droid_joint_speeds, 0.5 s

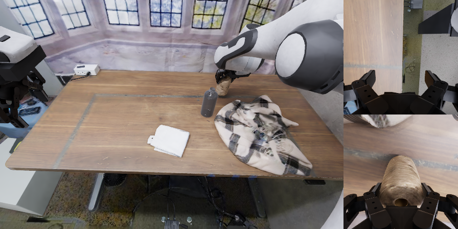R joints -1 44 0 -87 7 148 119, 783 -256 106, 30 5 -95, -17 99 0, 65. L joints 9 -41 13 -149 10 110 61, 314 391 333, 1 2 -100, -100 1 -1, 85. Camera 27 38 637, 68 0 -73, 1 -100 1

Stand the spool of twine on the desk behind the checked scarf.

[-0.01, 0.07, 0.00, 0.02, 0.01, 0.05, -0.02, 0.42, 0.00, 0.00, 0.00, 0.00, 0.00, 0.00, 0.00, 0.00]
